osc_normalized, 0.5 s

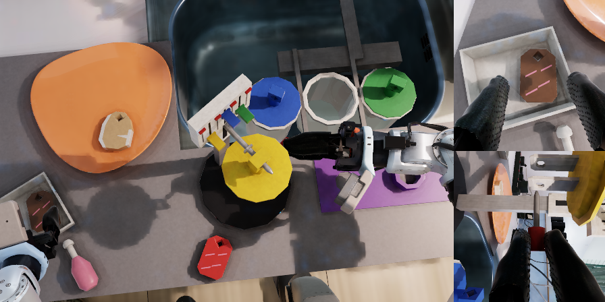R 317 -96 144, 36 93 -9, 4 8 100, 13. L 327 300 72, 70 1 -72, 2 -100 1, 51. Camera 163 45 803, 25 -7 -97, -28 -96 0

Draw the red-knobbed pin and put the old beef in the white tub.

[0.000, 0.000, 0.000, 0.000, 0.000, 0.000, 0.92, 0.002, -0.001, 0.003, 0.000, 0.000, 0.000, -0.30]
